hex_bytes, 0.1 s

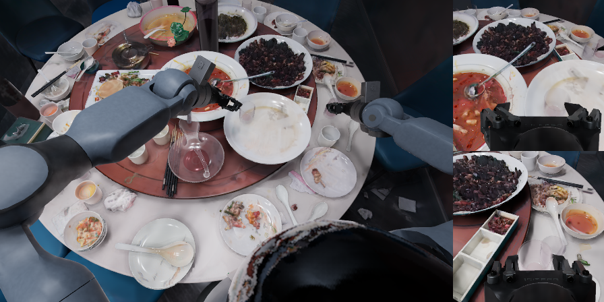R 418 764 637, -4 71 70, 100 0 7, 54. L 15 641 566, 45 71 54, 77 0 -64, 89. Camera 886, 0 87 49, 100 0 0

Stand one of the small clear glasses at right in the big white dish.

89D7567E88BC7FA765A377B170C70D8AC82B75A158
